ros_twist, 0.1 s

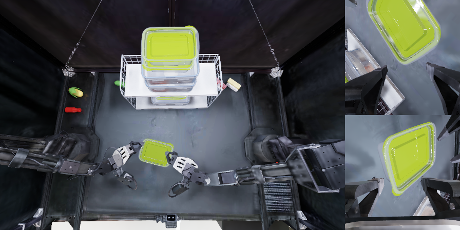R -34 1 70, 33 64 -69, 32 61 73, 56. L 4 155 73, 36 -61 -70, -36 60 -71, 59. Camera -3 -3 771, 22 0 -97, 0 -100 0

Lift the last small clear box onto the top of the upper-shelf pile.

right_twist: {linear: {x: 0.004, y: 0.043, z: -0.027}, angular: {x: 0.00, y: 0.00, z: 0.00}}
right_gripper: {position: 0.056}
left_twist: {linear: {x: -0.009, y: -0.039, z: -0.038}, angular: {x: -0.06, y: 0.06, z: 0.03}}
left_gripper: {position: 0.059}
